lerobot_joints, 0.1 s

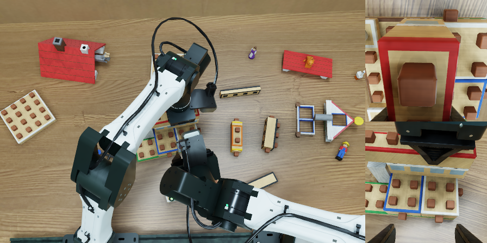R joints 69 77 50 -28 37 41, 216 16 169, 72 20 -66, 27 -96 0, 46. L joints -32 120 104 -75 0 46, 336 37 116, -1 1 -100, -98 -20 1, 31. Camera 34 36 906, 34 -1 -94, -3 -100 0
{"right_j1.pos": 69.2, "right_j2.pos": 76.8, "right_j3.pos": 49.8, "right_j4.pos": -27.6, "right_j5.pos": 37.2, "right_j6.pos": 40.6, "right_grip.pos": 50, "left_j1.pos": -32.2, "left_j2.pos": 119.6, "left_j3.pos": 103.7, "left_j4.pos": -75.2, "left_j5.pos": 0.2, "left_j6.pos": 46.2, "left_grip.pos": 34}

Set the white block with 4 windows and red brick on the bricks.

{"right_j1.pos": 69.2, "right_j2.pos": 76.8, "right_j3.pos": 49.8, "right_j4.pos": -27.7, "right_j5.pos": 37.2, "right_j6.pos": 40.6, "right_grip.pos": 50, "left_j1.pos": -31.5, "left_j2.pos": 118.8, "left_j3.pos": 102.8, "left_j4.pos": -74.8, "left_j5.pos": 0.2, "left_j6.pos": 46.7, "left_grip.pos": 0}
